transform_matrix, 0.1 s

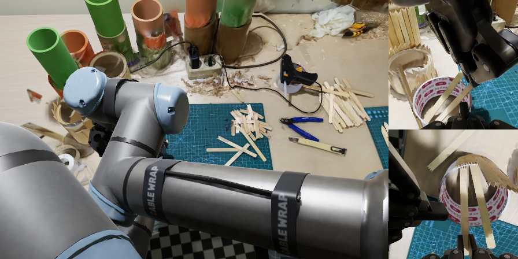R 337 46 77, 5 -32 -94, 94 33 -6, 9. L 293 69 61, 83 -13 -54, -16 -99 0, 0. Camera 76 -4 767, 39 -5 -92, -5 -100 3
right matrix: -0.337 0.940 0.052 0.337 0.885 0.335 -0.324 0.046 -0.322 -0.063 -0.945 0.077; gripper: 0.009
left matrix: 0.535 -0.156 0.831 0.293 -0.083 -0.988 -0.132 0.069 0.841 0.001 -0.541 0.061; gripper: 0.000

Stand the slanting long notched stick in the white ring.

right matrix: -0.336 0.940 0.053 0.338 0.885 0.335 -0.324 0.043 -0.322 -0.062 -0.945 0.091; gripper: 0.026
left matrix: 0.538 -0.155 0.829 0.292 -0.086 -0.988 -0.130 0.070 0.839 -0.001 -0.544 0.059
